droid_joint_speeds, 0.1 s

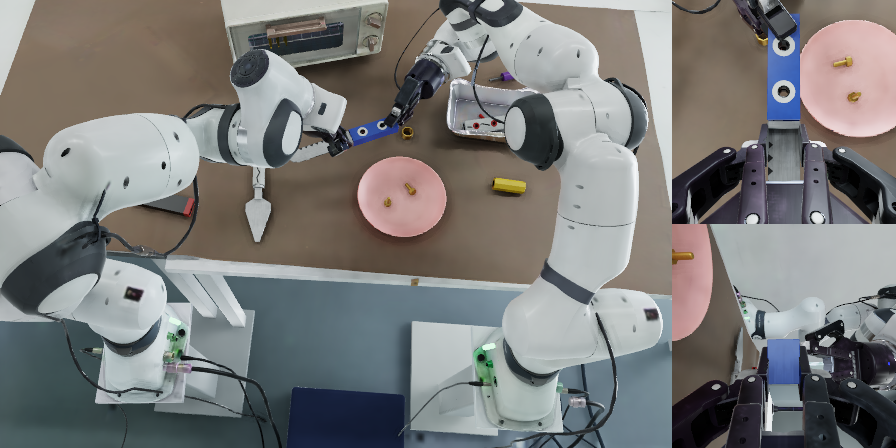R joints 7 46 5 -82 53 58 133, 425 -91 126, -86 51 -3, 0 4 100, 23. L joints -13 -14 -39 -143 -43 156 53, 378 6 130, 20 -44 -88, -91 -41 0, 30. Camera -223 -1 1111, 38 1 -92, 7 -100 2

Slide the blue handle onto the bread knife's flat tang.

[0.00, 0.00, 0.00, 0.01, 0.01, -0.01, 0.00, 1.00, 0.00, 0.00, 0.00, 0.00, 0.00, 0.00, 0.00, 1.00]
